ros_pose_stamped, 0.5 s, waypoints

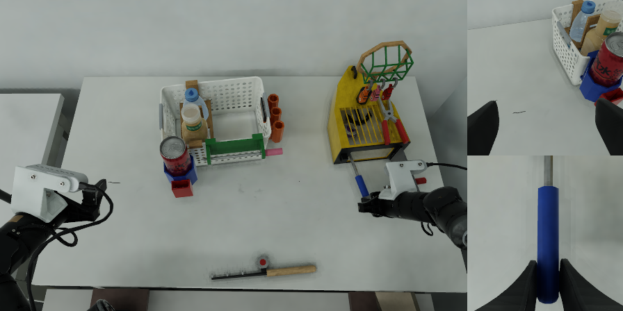R 279 -280 52, 36 26 -89, 19 -96 -20, 16. L 237 310 267, 80 -16 -58, -20 -98 0, 76. Camera 3 14 854, 44 3 -90, 2 -100 -3
right_pose: {position: {x: 0.2790, y: -0.2804, z: 0.0515}, orientation: {x: -0.970, y: -0.074, z: -0.196, w: 0.120}}
right_gripper: {position: 0.0155}
left_pose: {position: {x: 0.2374, y: 0.3096, z: 0.2671}, orientation: {x: 0.883, y: -0.092, z: 0.458, w: 0.046}}
left_gripper: {position: 0.0757}

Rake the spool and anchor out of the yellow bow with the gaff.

right_pose: {position: {x: 0.3105, y: -0.2822, z: 0.0610}, orientation: {x: -0.967, y: -0.083, z: -0.220, w: 0.096}}
right_gripper: {position: 0.0004}
left_pose: {position: {x: 0.2374, y: 0.3097, z: 0.2672}, orientation: {x: 0.883, y: -0.092, z: 0.458, w: 0.046}}
left_gripper: {position: 0.0762}
